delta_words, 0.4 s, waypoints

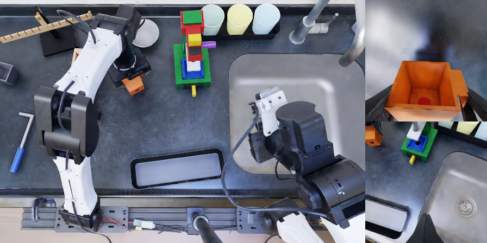R 160 631 154, -22 80 56, 93 0 38, 0. L -146 831 337, 4 100 -7, 86 0 51, 64. Camera 885, 0 97 24, 100 0 0

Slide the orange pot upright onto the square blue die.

R left 1 away 1 tipaway 0 L left 1 up 14 near 4 tipaway 1 close 41
